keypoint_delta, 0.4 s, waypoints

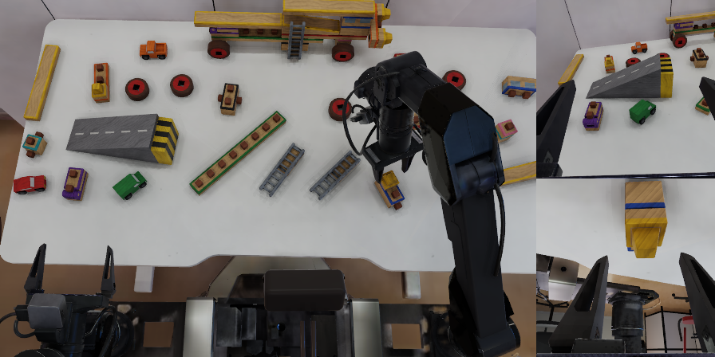R 251 873 307, 15 93 -34, 91 0 42, 56. L -297 728 122, 1 2 100, 99 10 -1, 97. Camera 954, 0 95 32, 100 0 0

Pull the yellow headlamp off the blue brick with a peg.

R504532497503499501495499496
